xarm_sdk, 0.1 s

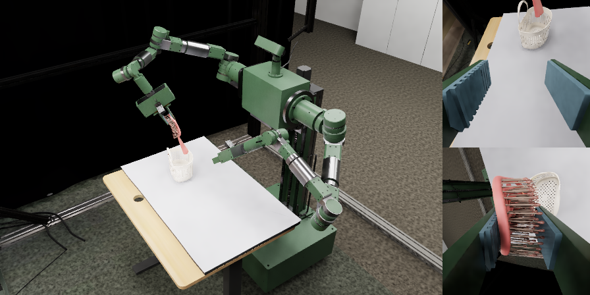R 447 -184 327, -44 17 -88, 84 -26 -47, 29. L 386 134 274, 26 -72 -65, -97 -19 -17, 52. Camera 1169 1300 1291, -46 -68 -56, -83 56 0
right.set_servo_cartesian([446.9, -183.9, 327.4, -151.9, -1.9, 72.0])
right.set_gripper_position(292)
left.set_servo_cartesian([386.2, 133.8, 274.3, -165.0, -48.0, -90.1])
left.set_gripper_position(510)

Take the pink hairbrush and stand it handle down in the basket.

right.set_servo_cartesian([449.8, -196.7, 329.7, -153.0, -0.2, 76.4])
right.set_gripper_position(0)
left.set_servo_cartesian([386.2, 133.5, 273.9, -164.7, -47.7, -90.3])
left.set_gripper_position(513)
